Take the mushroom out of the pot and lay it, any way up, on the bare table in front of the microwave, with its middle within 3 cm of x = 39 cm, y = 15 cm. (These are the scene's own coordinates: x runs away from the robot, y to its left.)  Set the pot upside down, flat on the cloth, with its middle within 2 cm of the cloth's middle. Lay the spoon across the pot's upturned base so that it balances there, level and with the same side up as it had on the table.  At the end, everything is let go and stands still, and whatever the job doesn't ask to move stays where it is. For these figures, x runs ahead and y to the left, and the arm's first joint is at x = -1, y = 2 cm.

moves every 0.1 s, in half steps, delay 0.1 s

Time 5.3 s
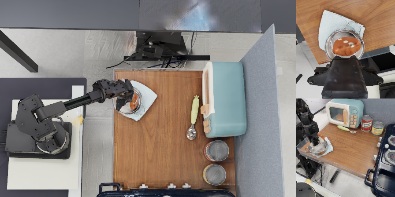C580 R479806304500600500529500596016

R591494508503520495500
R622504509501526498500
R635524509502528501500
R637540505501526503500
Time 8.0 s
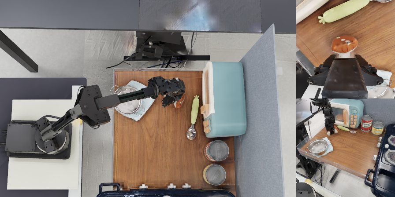C580 R518815307500600500551500586039

R463388461533512538500
R464428445541512555509
R466456442544510561509
R464490450545506563507
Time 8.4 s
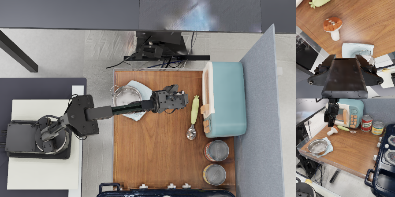C580 R509796301471592525557496582045

R461514455547502569500
R463536465547500569500
R464548472548500567500
R467562485535500556500
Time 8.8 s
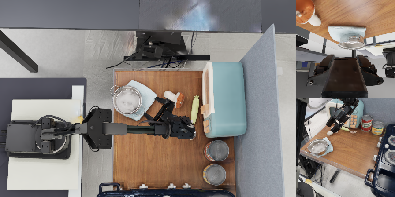C580 R501799294435556551559496580050

R472568493523500546500
R482546500511498527500
R492522503505498513500
R499504502
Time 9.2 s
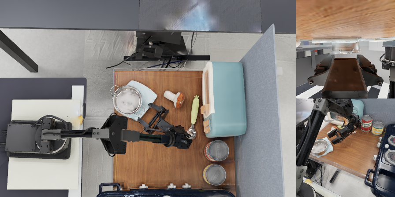C580 R496811293423529557560502580050

R502494501
R502494501
R502494501
R502494501
R502494501
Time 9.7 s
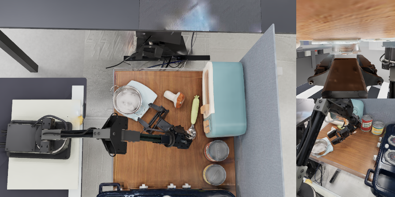C580 R496811293423528558560502580050

R500496500
hold
hold
R493504506
R486510511501502498500
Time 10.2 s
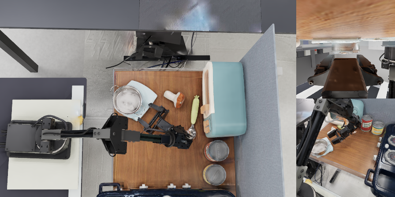C580 R496810293423528557560501580050

R478518518501504498500
R473522520498506499500
R479516517
R489504510
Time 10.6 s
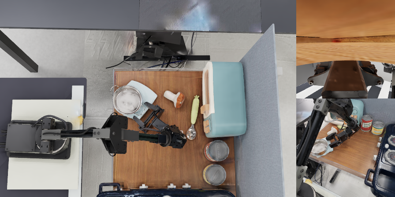C580 R492814295424526560562502578050

R495500506499502497494
R498500504499502497494
R499500502499500497488
R499500502499500497488
